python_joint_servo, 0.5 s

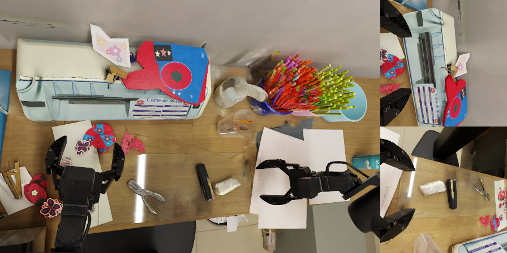R joints 31 -67 3 -109 0 -2 55, 229 -294 91, -4 51 -86, 100 8 1, 84. L joints 34 11 2 -139 9 44 -2, 373 213 168, 81 -15 -56, -17 -99 2, 105. Camera 316 197 842, 12 -33 -94, -4 -94 32
right.servo_j([0.548, -1.171, 0.059, -1.910, 0.003, -0.035, 0.968])
right.gripper.move(0.084)
left.servo_j([0.589, 0.197, 0.027, -2.426, 0.154, 0.771, -0.043])
left.gripper.move(0.105)

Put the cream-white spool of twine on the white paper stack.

right.servo_j([0.387, -1.140, 0.205, -1.926, 0.086, -0.039, 1.051])
